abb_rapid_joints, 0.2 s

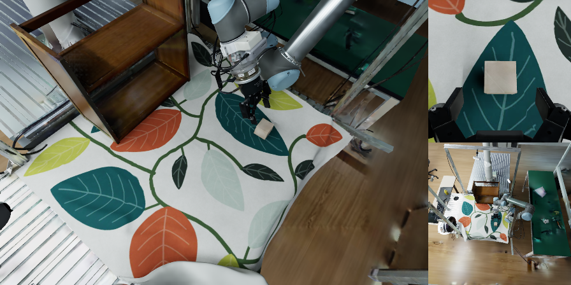R joints -25 -123 132 -83 -61 -119, 266 181 90, -1 55 -83, 100 2 0, 87. Camera 774 312 756, -41 -26 -87, -61 79 5
MoveAbsJ [-25.3,-123.1,132.2,-82.8,-60.6,-118.5], vmax, fine, tool0;
g_MoveTo 87.1;

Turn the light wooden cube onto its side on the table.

MoveAbsJ [-25.1,-123.0,132.4,-83.3,-60.6,-118.3], vmax, fine, tool0;
